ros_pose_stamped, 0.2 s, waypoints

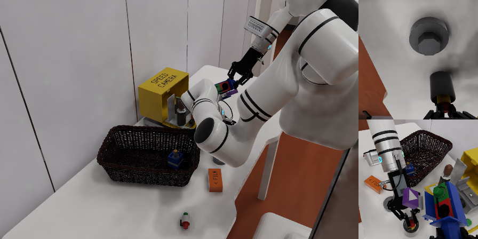R 291 -153 186, 34 55 -77, 90 -44 9, 28. L 264 -66 71, -1 -70 -71, 100 -2 1, 12. Camera -50 783 731, 42 -70 -58, -86 -51 0
right_pose: {position: {x: 0.2909, y: -0.1532, z: 0.1859}, orientation: {x: -0.788, y: -0.511, z: -0.310, w: 0.146}}
right_gripper: {position: 0.0280}
left_pose: {position: {x: 0.2636, y: -0.0663, z: 0.0712}, orientation: {x: 0.662, y: 0.646, z: -0.269, w: 0.267}}
left_gripper: {position: 0.0125}

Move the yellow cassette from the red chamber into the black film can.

right_pose: {position: {x: 0.2910, y: -0.1530, z: 0.1861}, orientation: {x: -0.788, y: -0.511, z: -0.310, w: 0.146}}
right_gripper: {position: 0.0000}
left_pose: {position: {x: 0.2626, y: -0.0668, z: 0.0643}, orientation: {x: 0.662, y: 0.646, z: -0.270, w: 0.267}}
left_gripper: {position: 0.0000}
